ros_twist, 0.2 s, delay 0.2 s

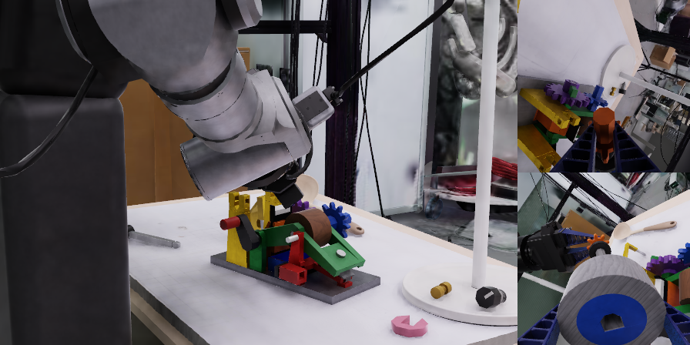R 234 -11 196, 57 81 -15, 43 -45 -78, 90. L 336 136 189, 45 -64 -62, 52 -37 77, 18. Camera -261 -909 385, 47 86 -21, 88 -48 0

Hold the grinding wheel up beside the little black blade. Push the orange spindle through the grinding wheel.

right_twist: {linear: {x: 0.011, y: 0.016, z: -0.004}, angular: {x: 0.11, y: 0.00, z: 0.00}}
right_gripper: {position: 0.049}
left_twist: {linear: {x: 0.000, y: 0.000, z: 0.000}, angular: {x: 0.00, y: 0.00, z: 0.00}}
left_gripper: {position: 0.000}
